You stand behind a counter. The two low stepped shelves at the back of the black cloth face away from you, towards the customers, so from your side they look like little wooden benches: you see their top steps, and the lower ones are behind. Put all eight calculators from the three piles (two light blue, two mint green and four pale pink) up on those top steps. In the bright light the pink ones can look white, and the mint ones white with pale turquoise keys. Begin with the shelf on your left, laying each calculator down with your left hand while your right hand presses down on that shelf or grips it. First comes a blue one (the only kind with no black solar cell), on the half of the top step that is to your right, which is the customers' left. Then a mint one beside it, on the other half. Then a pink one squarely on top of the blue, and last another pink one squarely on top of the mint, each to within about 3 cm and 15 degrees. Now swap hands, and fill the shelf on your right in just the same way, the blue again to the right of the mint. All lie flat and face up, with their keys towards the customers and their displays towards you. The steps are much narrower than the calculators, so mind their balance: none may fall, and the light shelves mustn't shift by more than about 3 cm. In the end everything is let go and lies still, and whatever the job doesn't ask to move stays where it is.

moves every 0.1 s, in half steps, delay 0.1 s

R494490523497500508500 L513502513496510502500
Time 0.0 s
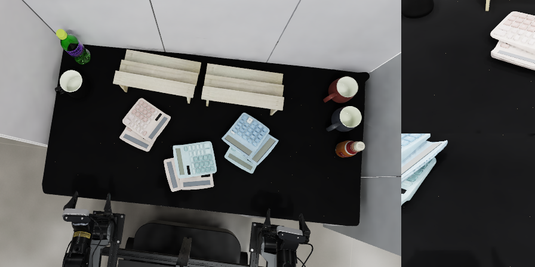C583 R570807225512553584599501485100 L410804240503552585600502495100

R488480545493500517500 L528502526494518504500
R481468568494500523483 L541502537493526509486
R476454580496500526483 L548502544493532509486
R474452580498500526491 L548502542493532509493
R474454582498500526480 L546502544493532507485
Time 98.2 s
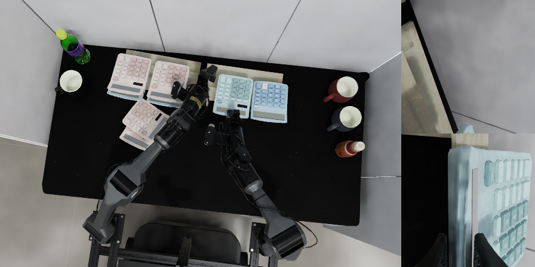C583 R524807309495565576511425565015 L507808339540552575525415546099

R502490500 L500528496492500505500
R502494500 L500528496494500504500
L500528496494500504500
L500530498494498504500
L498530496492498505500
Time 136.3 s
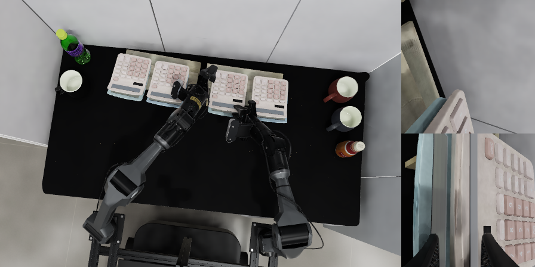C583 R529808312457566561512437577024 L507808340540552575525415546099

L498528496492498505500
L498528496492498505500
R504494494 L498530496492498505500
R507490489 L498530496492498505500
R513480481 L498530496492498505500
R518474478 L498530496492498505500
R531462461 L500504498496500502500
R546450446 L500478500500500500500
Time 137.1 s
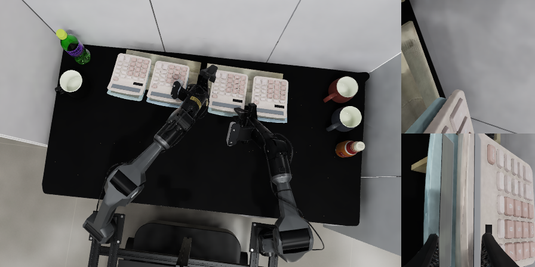C583 R530805308456567560511437577024 L507808340540552575525415546099

R551450436500502500527 L500462502
R549456432500502500527 L500444502502502502500
R547462432500500500515 L500426504506504504500
R534474451 L500426504510504499500
R531476455 L498402504516506499500
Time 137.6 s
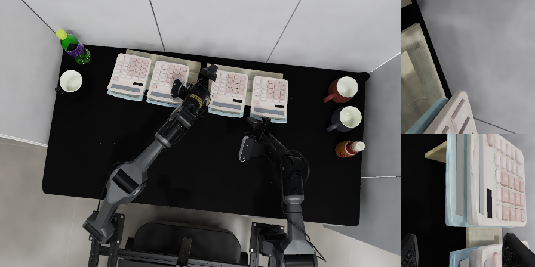C583 R539795295456566561512437577050 L507807340538557573528418550099

R528476454 L496382502520508498500
R532472447 L492366503522510500500
R521478464 L481378483510504497500
R511488483 L473402468499498492500
R504496496 L473428466495496490500
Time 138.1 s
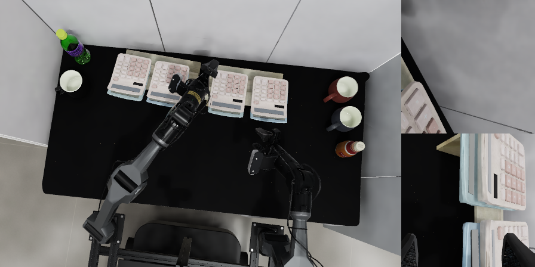C583 R544790286457567561511437577050 L506794339539555573532417545099

L479436466499496490500
L483446465501496490500
L487452467503496492500
L492450471507496491500
L496444480511498491500
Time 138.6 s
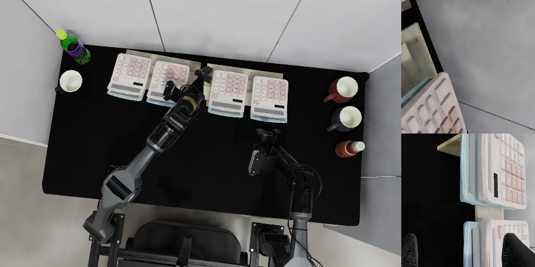C583 R544790286456566561512437577050 L502794332536562570530422554099

L497442484513500489500
L497442486515502489500
L497444484517502487500
L497444484517502487500
L499442488517502487500
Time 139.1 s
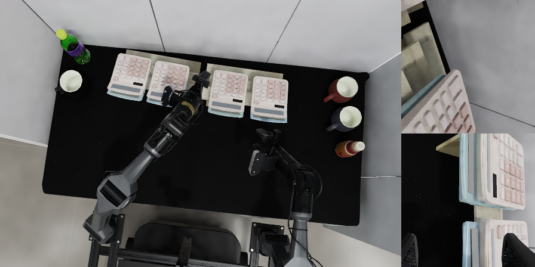C583 R544790286456566561512437577050 L500795329536561571529421554099

L502440494517502489500
L504438498515502489500
L504440498513502491500
L504440498513502491500
L504440498513502491500
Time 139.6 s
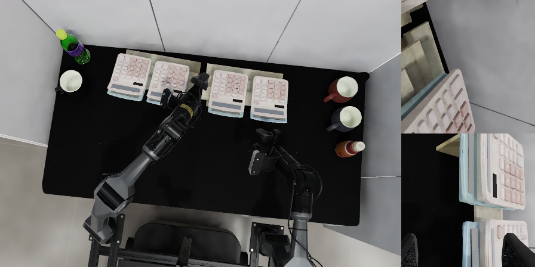C583 R544790286456566561512437577050 L500794328537559572528419552099

L504448498511502491500
L504462500507502493500
L502480500
L500494500
hold
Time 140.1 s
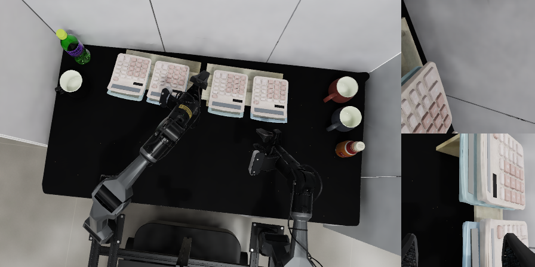C583 R544790286456566561512437577050 L500787328540554574525416548099

hold
hold
hold
hold
hold
hold
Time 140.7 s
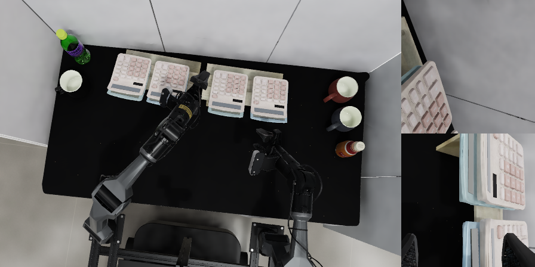C583 R544790286456566561512437577050 L500787328540554574525416548099

hold
hold
hold
hold
hold
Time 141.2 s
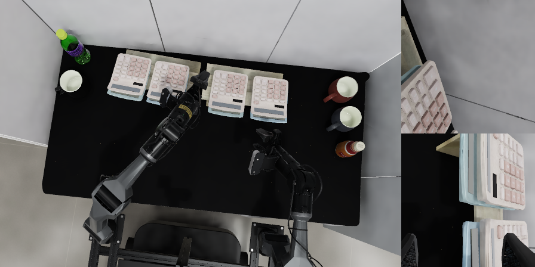C583 R544790286456566561512437577050 L500787328540554574525416548099

hold
hold
hold
hold
hold
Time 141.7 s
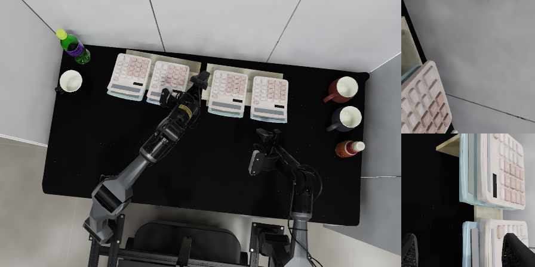C583 R544790286456566561512437577050 L500787328540554574525416548099

done
